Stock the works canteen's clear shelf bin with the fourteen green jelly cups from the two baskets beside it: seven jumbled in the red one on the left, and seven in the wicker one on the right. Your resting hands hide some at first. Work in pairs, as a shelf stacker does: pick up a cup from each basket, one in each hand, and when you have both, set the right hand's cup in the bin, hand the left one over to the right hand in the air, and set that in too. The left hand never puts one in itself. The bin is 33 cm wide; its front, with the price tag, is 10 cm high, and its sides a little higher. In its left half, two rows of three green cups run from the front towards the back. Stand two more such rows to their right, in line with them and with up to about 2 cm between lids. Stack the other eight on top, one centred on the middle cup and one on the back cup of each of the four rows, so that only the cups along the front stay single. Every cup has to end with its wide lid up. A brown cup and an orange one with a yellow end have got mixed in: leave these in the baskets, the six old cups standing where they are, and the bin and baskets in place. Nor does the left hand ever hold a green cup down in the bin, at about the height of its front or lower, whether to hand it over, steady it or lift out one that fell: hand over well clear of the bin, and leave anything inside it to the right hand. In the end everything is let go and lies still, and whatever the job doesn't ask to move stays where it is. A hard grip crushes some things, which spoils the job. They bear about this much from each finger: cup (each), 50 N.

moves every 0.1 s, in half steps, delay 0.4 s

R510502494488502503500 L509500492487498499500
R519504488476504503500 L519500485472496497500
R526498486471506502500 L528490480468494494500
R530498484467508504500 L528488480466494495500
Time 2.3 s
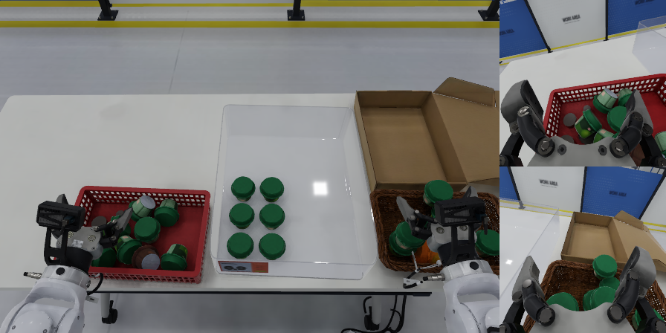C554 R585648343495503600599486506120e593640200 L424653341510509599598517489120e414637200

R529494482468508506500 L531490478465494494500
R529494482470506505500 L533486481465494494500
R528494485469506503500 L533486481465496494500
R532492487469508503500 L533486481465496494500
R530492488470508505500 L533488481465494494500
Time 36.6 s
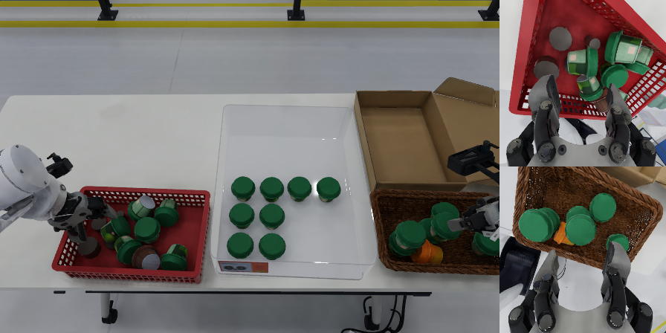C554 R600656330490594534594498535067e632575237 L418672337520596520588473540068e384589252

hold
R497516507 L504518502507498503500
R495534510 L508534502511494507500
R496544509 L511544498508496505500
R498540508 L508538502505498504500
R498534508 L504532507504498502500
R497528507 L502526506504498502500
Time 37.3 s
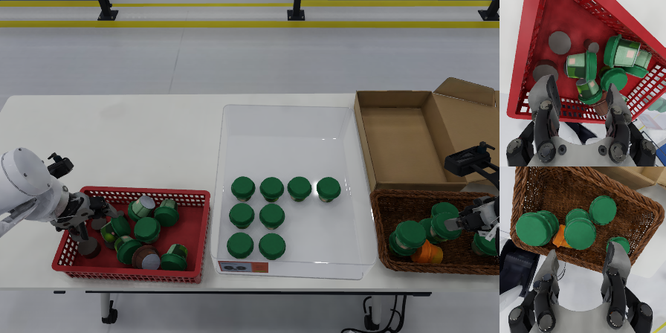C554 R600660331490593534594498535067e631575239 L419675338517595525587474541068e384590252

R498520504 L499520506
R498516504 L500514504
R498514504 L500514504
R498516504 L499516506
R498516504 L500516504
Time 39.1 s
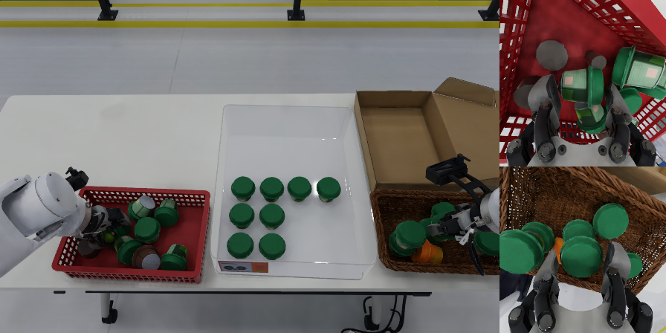C554 R598671335490594534594498535067e628578246 L420686340514595529587474541068e387596253

R500500500501500502493 L500498500500500500493
R502500499498500501486 L500498500500500500486
R502498499500500500486 L500498500500500500486
R500498500500500500486 L500498500500500500486
R500498500500500500493 L500498500500500500486
R502478499500500500493 L501478497501500497493
R502460496500500500493 L498458494500502496493
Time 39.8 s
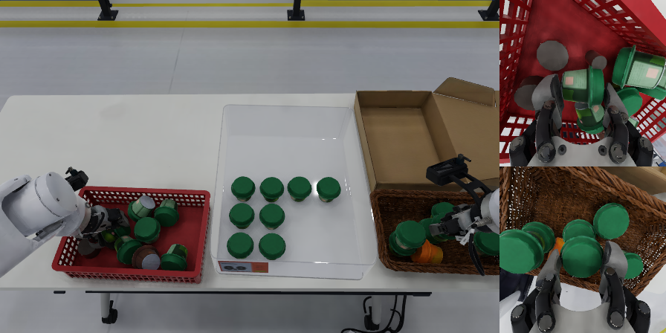C554 R598671335489594533594499534059e629578246 L421686340514595529587474541054e387596253

R494428499 L511432495506506494493
R487406499 L526418496510510494490
R462418507504496502490 L544434496510516489490
R443440515504494502490 L553456497510518486490
R435458513500492500490 L552470496509518485490
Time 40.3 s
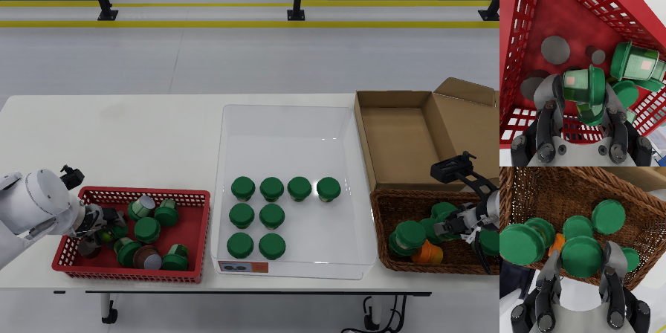C554 R599665333490594532594498534059e629576244 L420679338517594529588472539054e385593251

R431468515500492500490 L552470496506518484490
R427480515503492501490e483506532 L556468495502520485490
R424488515501494502490e479510534 L560466498501520483490
R450494508 L539476501502512489490
R452496509500494500490 L536478501501512490490e505512504
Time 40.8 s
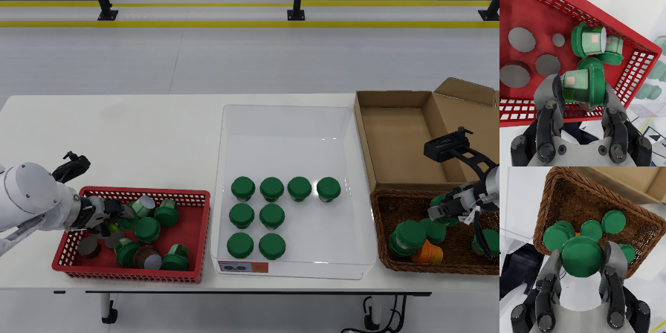C554 R587651335488594533592499538059e628573246 L432667337532589533589460523054e382590248

R443498510 L549472500500516486490e508514509
R423498513500492500490 L561468499501518483490
R455498507 L535482499501510490490
R456500509500496500490 L536478501501512490490
R444500512500496500490 L548472501499518487490
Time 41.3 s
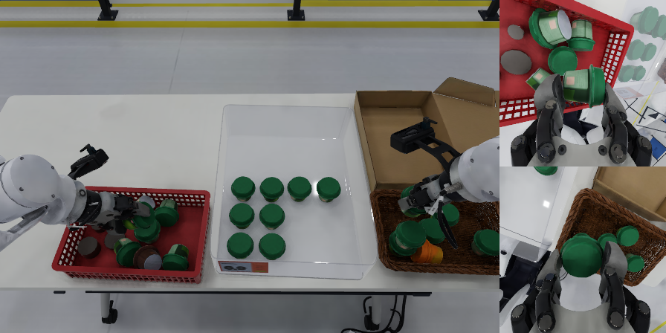C554 R572649338486594533591498542059e624574253 L444661336546584527586450510054e383590249

R423500513500492500490 L559466500499520484490
R455500512e477514524 L534478502501512490490
R454504510500496500490e476518522 L534478502500512488490
R442506513498496501490 L545472500499516487490
R423506513499494503490 L557466500499520484490
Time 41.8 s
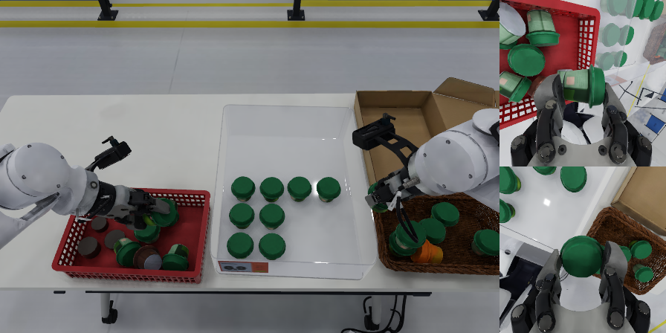C554 R557649341485594532588498547059e617574262 L456655335558579518581441498054e386592253

R456504509 L534476502499512491490
R459512510500496500490 L533478503499510491490
R446518513500496500490 L545472500499516487490
R428522513500492500490 L558466499498520482490
R459514510 L535478504498512489490e523514518
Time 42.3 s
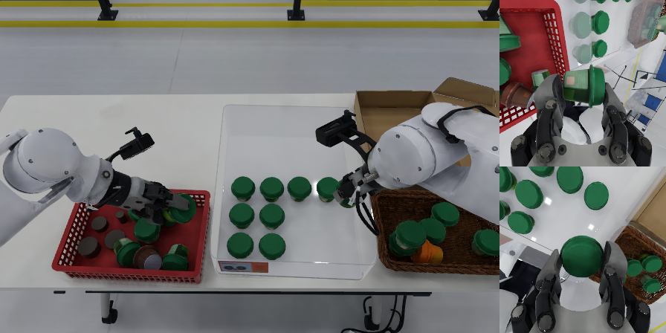C554 R543650344483594531586499551059e608577270 L466650334568573508573433488054e390593259

R472530508 L534478502498512489490e524514520
R470550509500498500490 L547474499498516485490
R460566504e462546515 L557468497498520482490
R476562503e472546508 L557466500498518482490
R487554501 L553468502499516484490
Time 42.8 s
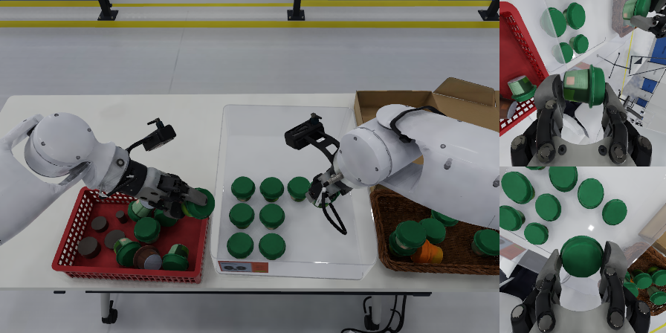C554 R532654346482593531584499554059e600580275 L475645333575566498565426480054e396595264

R494544502 L548472501499516487490
R496532500 L533478503498512489490
R498516501 L525480503498508489490
R498504501 L523484502499506491490e514486515
L522484501500506493490e513484513
